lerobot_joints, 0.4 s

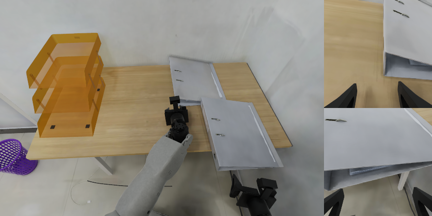R joints 40 -30 13 131 -28 -17 -23, 353 -187 49, 88 13 -46, 10 -99 -7, 87. L joints -3 3 -19 -102 25 22 -46, 601 146 49, 85 29 -43, 37 -92 11, 52. Torso joints -362. Base. Head 16 55. Camera 139 73 694, 56 17 -81, 28 -96 -1
{"right_j1.pos": 40.0, "right_j2.pos": -30.4, "right_j3.pos": 13.4, "right_j4.pos": 130.6, "right_j5.pos": -27.7, "right_j6.pos": -17.4, "right_j7.pos": -23.2, "right_grip.pos": 97, "left_j1.pos": -3.2, "left_j2.pos": 3.2, "left_j3.pos": -18.7, "left_j4.pos": -101.6, "left_j5.pos": 24.9, "left_j6.pos": 22.1, "left_j7.pos": -45.6, "left_grip.pos": 58, "t1.pos": -361.6, "forward.pos": 0.0, "left.pos": 0.0, "turn_left.pos": 0.0, "pan.pos": 15.7, "tilt.pos": 54.7}

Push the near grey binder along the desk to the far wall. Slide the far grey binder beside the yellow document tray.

{"right_j1.pos": 39.8, "right_j2.pos": -30.9, "right_j3.pos": 13.7, "right_j4.pos": 130.4, "right_j5.pos": -27.9, "right_j6.pos": -17.1, "right_j7.pos": -23.4, "right_grip.pos": 98, "left_j1.pos": -4.0, "left_j2.pos": 1.8, "left_j3.pos": -16.9, "left_j4.pos": -101.3, "left_j5.pos": 22.2, "left_j6.pos": 21.7, "left_j7.pos": -43.8, "left_grip.pos": 58, "t1.pos": -361.6, "forward.pos": 0.0, "left.pos": 0.0, "turn_left.pos": 0.0, "pan.pos": 15.7, "tilt.pos": 54.7}
